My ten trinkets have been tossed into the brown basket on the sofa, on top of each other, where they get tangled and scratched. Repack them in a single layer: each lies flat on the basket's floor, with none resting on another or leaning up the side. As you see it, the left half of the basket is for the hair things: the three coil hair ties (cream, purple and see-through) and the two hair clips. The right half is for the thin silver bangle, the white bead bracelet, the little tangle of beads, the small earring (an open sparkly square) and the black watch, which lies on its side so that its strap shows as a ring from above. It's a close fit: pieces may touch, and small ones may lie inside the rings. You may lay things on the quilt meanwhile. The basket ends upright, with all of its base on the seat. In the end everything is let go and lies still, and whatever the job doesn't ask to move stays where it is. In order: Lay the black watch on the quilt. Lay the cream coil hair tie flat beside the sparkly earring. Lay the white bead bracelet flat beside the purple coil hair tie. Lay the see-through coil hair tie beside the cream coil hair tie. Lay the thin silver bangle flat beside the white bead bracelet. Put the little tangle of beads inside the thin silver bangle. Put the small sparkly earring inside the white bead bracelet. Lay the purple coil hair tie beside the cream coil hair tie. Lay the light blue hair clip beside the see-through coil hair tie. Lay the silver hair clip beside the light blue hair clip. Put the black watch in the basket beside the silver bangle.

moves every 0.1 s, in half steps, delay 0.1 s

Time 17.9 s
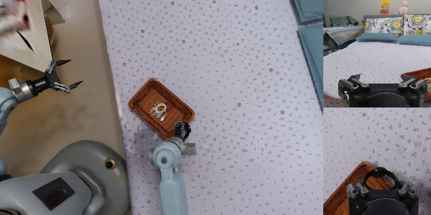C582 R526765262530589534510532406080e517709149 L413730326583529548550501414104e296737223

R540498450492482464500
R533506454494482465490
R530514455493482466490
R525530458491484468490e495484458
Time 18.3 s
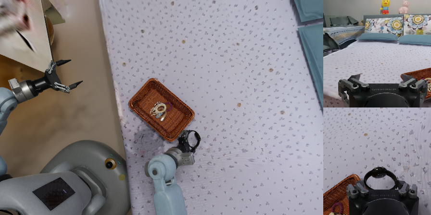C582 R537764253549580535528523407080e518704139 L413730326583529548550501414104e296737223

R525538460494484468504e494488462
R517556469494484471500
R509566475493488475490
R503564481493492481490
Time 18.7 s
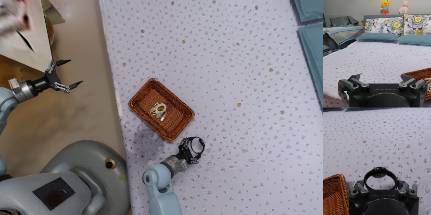C582 R543770247562569538541513410080e517702132 L413730326583529548550501414104e296737223

R499538489495496490504
R501530493498496493500
R503528497500496492490
R500536492497498494490
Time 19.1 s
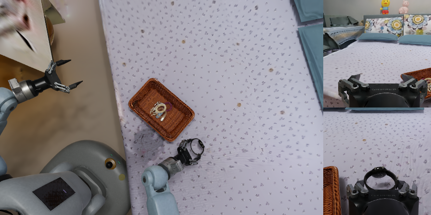C582 R544779245568562539546506412080e516705132 L413730326583529548550501414104e296737223

R500526497498498496504
R500514500
R499514499499498499490
R497514500
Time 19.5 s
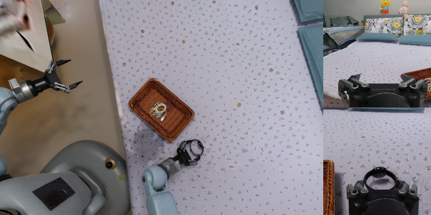C582 R544783244569561540548503412080e515707132 L413730326583529548550501414104e296737223

R497518497500500500504
R497518500
R497518500499500501490
R497512500
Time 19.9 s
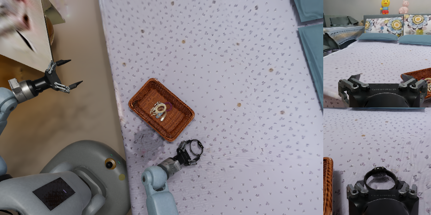C582 R544786244569561540548503412080e515708133 L413730326583529548550501414104e296737223

R497506500500500500504e494510497
R497504500
R499502501500500500490
hold
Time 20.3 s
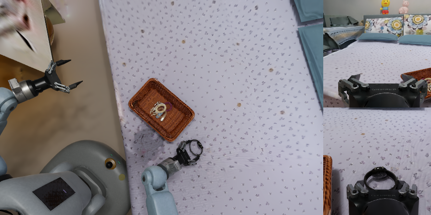C582 R544787244569561540547503412080e514709132 L413730326583529548550501414104e296737223

R499500501500500500504
hold
R500500500500500500490
R500502500
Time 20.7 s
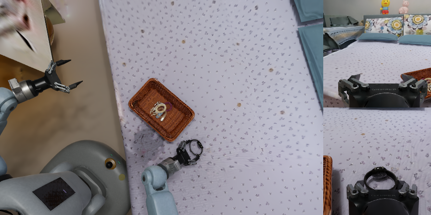C582 R544787244569561540547504412080e514709133 L413730326583529548550501414104e296737223

R500504500500500500504
R500502500500500500514
R500502500500500500511
R500502500500500500509
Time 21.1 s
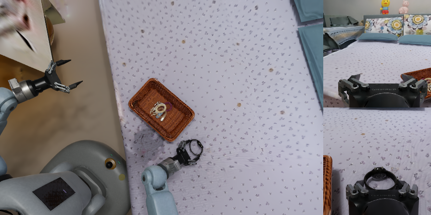C582 R544787244569561540547503412085e514710133 L413730326583529548550501414104e296737223

hold
hold
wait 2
R497472497499500501500
R494442497497498503500
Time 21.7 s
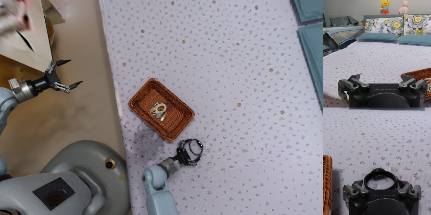C582 R544787243569561539547503412090e514709132 L413730326583529548550501414104e296737223

R492404506497498503500
R483390509496498504500
R466414531493496507500
R456446546491494510500e509510546
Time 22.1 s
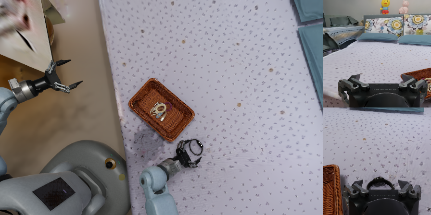C582 R541772244566566536548501412090e516704132 L413730326583529548550501414104e296737223

R450466552491494513500e509518559
R456476552491496510500
R456486555491496510500
R453494555491496510500
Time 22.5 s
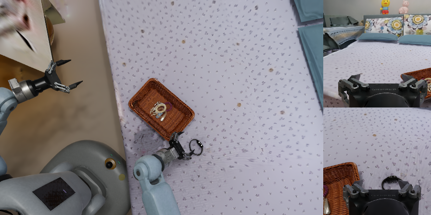C582 R530766253558574533551498414090e518706144 L413730326583529548550501414104e296737223

R457494553489496509500
R452498553488496511500e525428595
R462494552489498509500e519422592
R463496553490498508500
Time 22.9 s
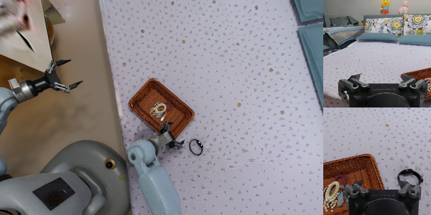C582 R520767262551581528553496415090e521702160 L413730326583529548550501414104e296737223

R460502550489498509500
R454508551488496511500e490462583
R461504549489496509500e487464577
R468504544490498508500
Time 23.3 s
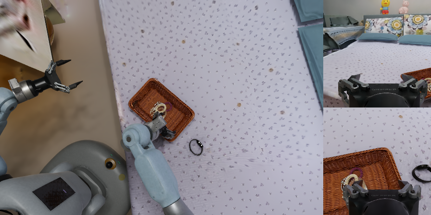C582 R509769274542588522556494418090e520693178 L413730326583529548550501414104e296737223

R474504535492498506500
R479504529493500505500e487470547
R487500521494500503500e492456536
R495498517
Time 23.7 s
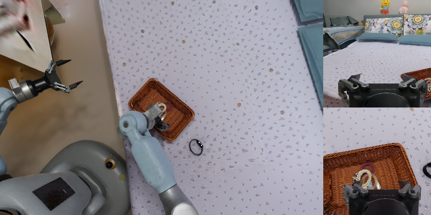C582 R502770281537591518558492419090e517689189 L413730326583529548550501414104e296737223

R494500513496500502500
R489502512e493468523
R494498513499500501500e494460522
R498496511497498500500
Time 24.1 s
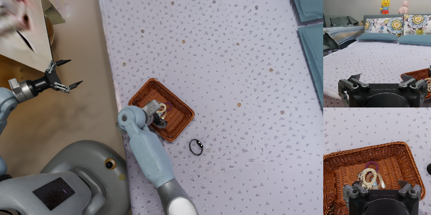C582 R499771283535592516558492419090e516684194 L413730326583529548550501414104e296737223

R495500509
R493500510499500501500
R495500506e495480512
Re496480507
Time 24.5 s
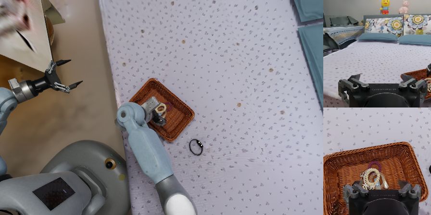C582 R498771285534593515559491420090e514681197 L413730326583529548550501414104e296737223

R506496500
hold
hold
hold
R506506503500500500460
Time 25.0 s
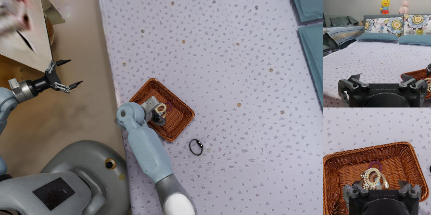C582 R498771286534593515559491420090e514680197 L413730326583529548550501414104e296737223

R509514505499500501460
R509520505499500501460
R504522504500500500460
R504522504499500499470
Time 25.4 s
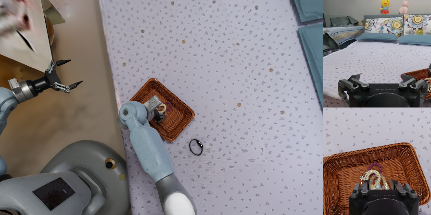C582 R500773287534593515559491419044e514680198 L413730326583529548550501414104e296737223

R504522504497500500482
R504526504500500500495
R504532501
R500526497
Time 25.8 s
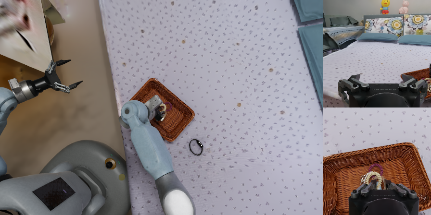C582 R501777288534593515558491419021e513682199 L413730326583529548550501414104e296737223

R499514499
R499504501500498500485
R497504500499498501485
R499502499499500501490
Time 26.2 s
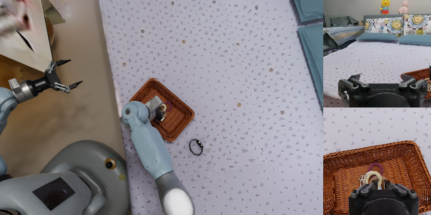C582 R501779288534593515559491420012e513684199 L413730326583529548550501414104e296737223

hold
hold
hold
R497490500
R497480500
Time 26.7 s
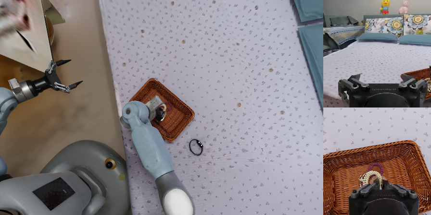C582 R501779287534593514558491419008e513683199 L413730326583529548550501414104e296737223

R500462503
R500452503
R503466503
R500486503
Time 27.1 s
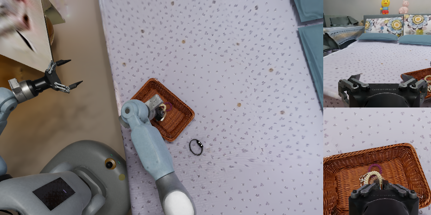C582 R501773288534593514558491419008e514681198 L413730326583529548550501414104e296737223

hold
hold
R491502516512496505500
R482508535525494511500
R478512537529496515500
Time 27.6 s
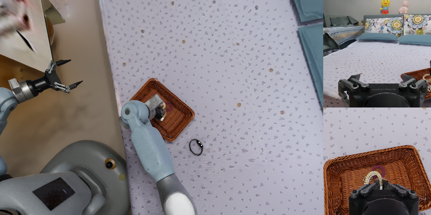C582 R500773291531593520560497420008e515681197 L413730326583529548550501414104e296737223

R475514537528496514500
R475512540529494513500
R472512540529494515500e509548460
R478516534529496515500e508554456
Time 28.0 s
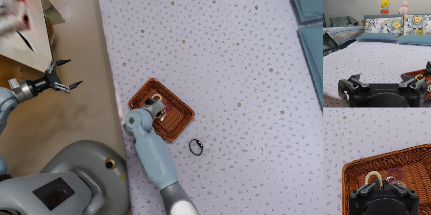C582 R495775300521589541562520424008e517687189 L413730326583529548550501414104e296737223

R478520531529496515500
R483530519518496510500
R491534510506498505500
R496530510504500501500
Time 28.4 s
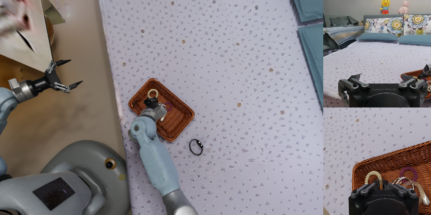C582 R491779305512582556562538431008e518695183 L413730326583529548550501414104e296737223

R500522506
R499520501
R501516501
R500518500
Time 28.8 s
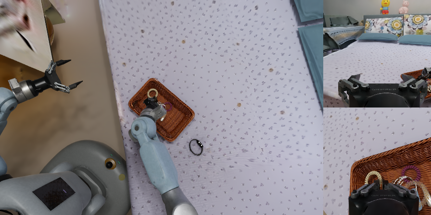C582 R491783306512581557562539432008e517698184 L413730326583529548550501414104e296737223

R501518499
R500518500e496518499
R501518499e496518496
R500510500
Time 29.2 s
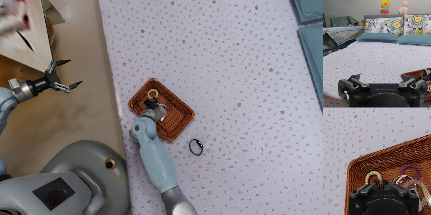C582 R491787306512581557562539432008e517700184 L413730326583529548550501414104e296737223

hold
hold
hold
hold
R499502501500500500508
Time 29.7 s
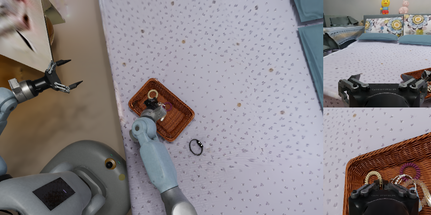C582 R491787306512581557562539431008e517701183 L413730326583529548550501414104e296737223

R499502501500500500508
R500496500500500500507
R500490497
R501464493493508496500
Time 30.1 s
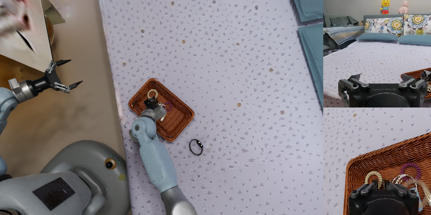C582 R491787306512581557562539431015e516700184 L413730326583529548550501414104e296737223

R500438492485516489500
R494432492484518485500
R495448476481518485500
R504472460479520484500e487478542
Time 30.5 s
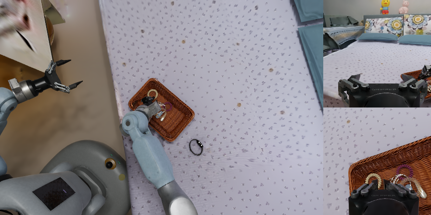C582 R492779304523585547556528422015e516696190 L413730326583529548550501414104e296737223

R506482454481522483500e484474545
R501494472488512489500
R502494474488510492500
R508498464485514489500
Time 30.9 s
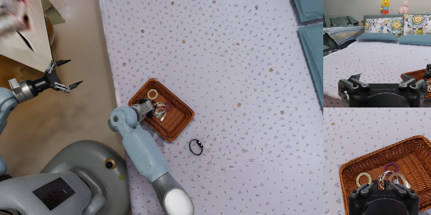C582 R493775295537588530547511412015e512690198 L413730326583529548550501414104e296737223

R506496470488514489500e486452536
R506498478493510493500e490446529
R513492485494506492500
R509496484493508493500
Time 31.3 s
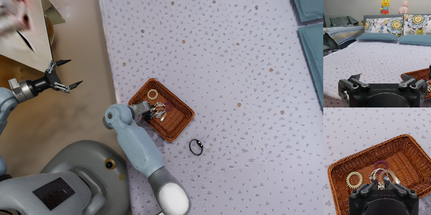C582 R493775290543588521540502408015e510684203 L413730326583529548550501414104e296737223

R505498483494508495500
R505498486494506495500e488470519
R506498484493506496500e487466521
R508494488494506495500
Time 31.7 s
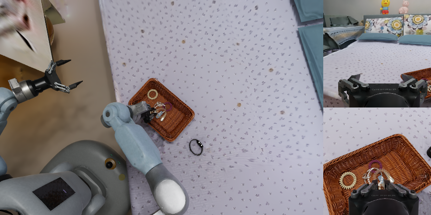C582 R494775286547587514535496407015e508681207 L413730326583529548550501414104e296737223

R508498488497506494500
R503500494
hold
hold
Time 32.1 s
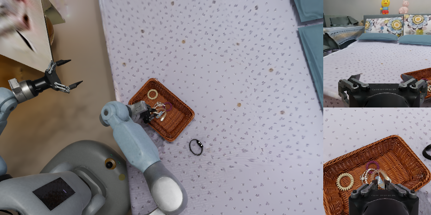C582 R494774285550586511533493406015e507679209 L413730326583529548550501414104e296737223

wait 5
R513518504494494500500
R526534510492488500500
R526542507494492500500
R517538502
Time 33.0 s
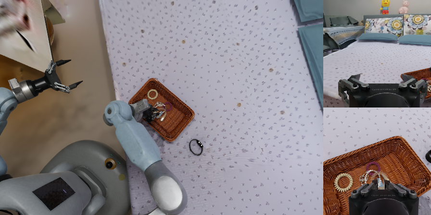C582 R497778286550586511538490408015e507680209 L413730326583529548550501414104e296737223

R508524500
R504512498
R501506501499500501485
R500504500499500501485
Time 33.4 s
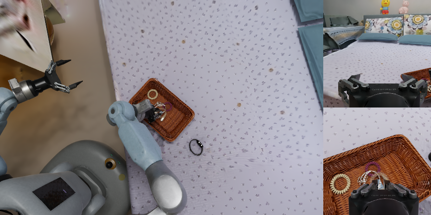C582 R499781286550586511538490408015e507682209 L413730326583529548550501414104e296737223

R500502500500500500491
R499502501
hold
hold
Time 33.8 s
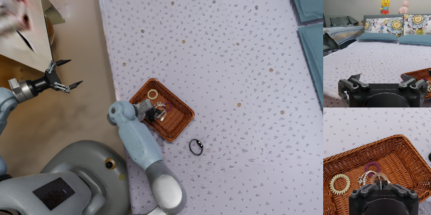C582 R499782286550586510538489408004e507682209 L413730326583529548550501414104e296737223

R500490500
R500480500
R500458500
R501444501
R502460504
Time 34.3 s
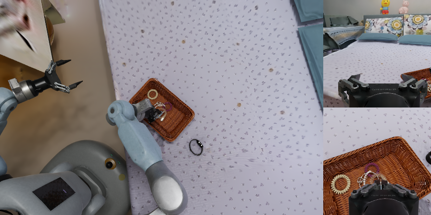C582 R499779286549586510538489408004e507680208 L413730326583529548550501414104e296737223

R500484503
hold
hold
hold
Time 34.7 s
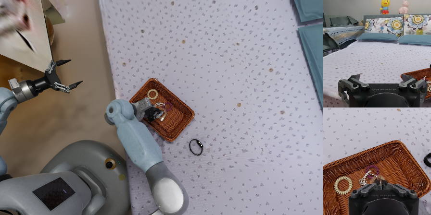C582 R499774286549586510538489408004e508678208 L413730326583529548550501414104e296737223

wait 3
R521502492510508504496
R540506482522516506496
R554510473527520506496
R544514472529518507496
R545512474529520507496
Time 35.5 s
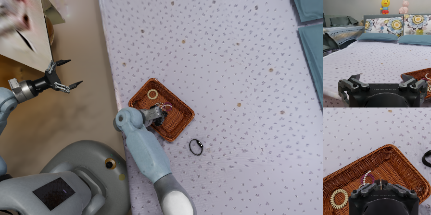C582 R508774283548586519527505404004e515679196 L413730326583529548550501414104e296737223

R545512474527520508496
R540516477527520508496
R540518477529520507496
R525532482517512505496e508552443
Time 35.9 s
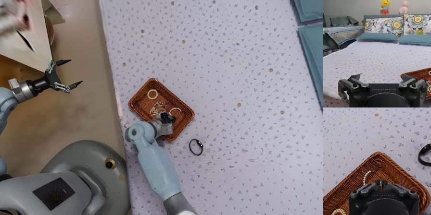C582 R518776278548583529512527404004e520684181 L413730326583529548550501414104e296737223

R515540486507506504496e501552466
R504540493
R511524494
R506520500
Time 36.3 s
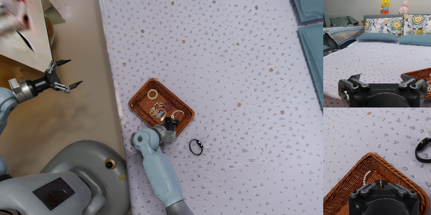C582 R521783276547582532508533406004e521692174 L413730326583529548550501414104e296737223

R503520500e495530493
R501522499e494534492
R499520499
R504518498
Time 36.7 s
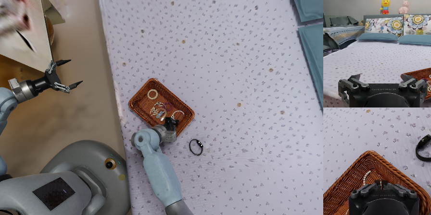C582 R521786276547582532508533406004e520696173 L413730326583529548550501414104e296737223

R501516501
R500516500
R499510501e494522495
R500506500e497520494
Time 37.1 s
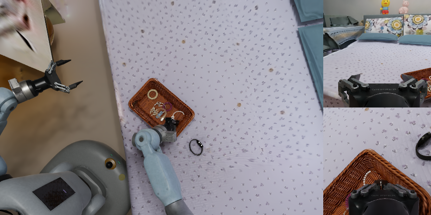C582 R521788276547582532508533406004e520698173 L413730326583529548550501414104e296737223

R499504499
R501502499
R501502499
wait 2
R503504497
R504504496
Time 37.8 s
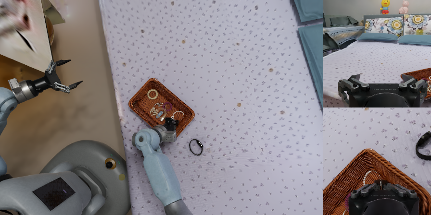C582 R521789276547582532508533406004e520700173 L413730326583529548550501414104e296737223

R503502497501502499514
R500502497500500500507
R496496499500500500505e497514492
R496490499e498512490
